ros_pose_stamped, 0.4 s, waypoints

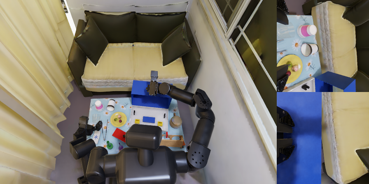R 613 -110 259, 53 -8 -85, -16 -99 0, 13. L 376 338 244, 80 -20 -57, -25 -97 0, 82. Camera -143 45 1392, 54 -3 -84, -5 -100 1
right_pose: {position: {x: 0.6134, y: -0.1097, z: 0.2590}, orientation: {x: 0.958, y: -0.075, z: 0.277, w: 0.022}}
right_gripper: {position: 0.0131}
left_pose: {position: {x: 0.3759, y: 0.3383, z: 0.2437}, orientation: {x: 0.879, y: -0.110, z: 0.460, w: 0.058}}
left_gripper: {position: 0.0824}

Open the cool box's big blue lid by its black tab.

right_pose: {position: {x: 0.6311, y: -0.1109, z: 0.2560}, orientation: {x: 0.956, y: -0.075, z: 0.282, w: 0.021}}
right_gripper: {position: 0.0076}
